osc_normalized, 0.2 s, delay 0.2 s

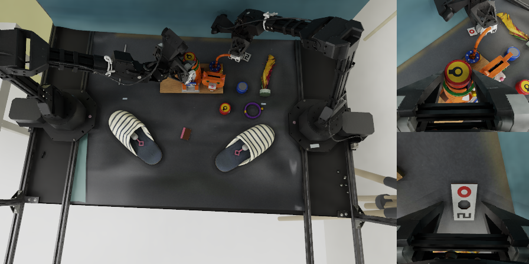R 296 -186 12, -4 -9 -100, 91 -42 0, 57. L 178 21 160, 59 -55 -59, -68 -73 1, 41. Camera -269 -23 943, 23 0 -97, 4 -100 1

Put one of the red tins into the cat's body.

[-0.001, -0.003, -0.001, 0.000, 0.000, 0.000, -0.78, 0.000, 0.000, -0.006, 0.000, 0.000, 0.000, 0.10]
